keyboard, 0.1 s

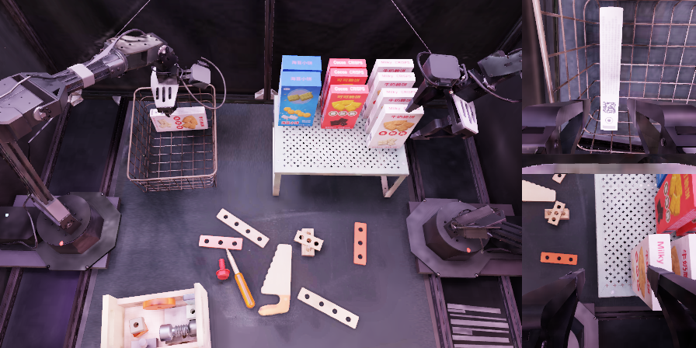R 308 629 430, -57 82 1, 1 -1 100, 56. L -242 839 624, -1 100 6, 9 7 -99, 38. Camera 957, 1 90 44, 100 -1 0

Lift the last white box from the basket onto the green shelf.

R> s3 j1 L> f4 w1
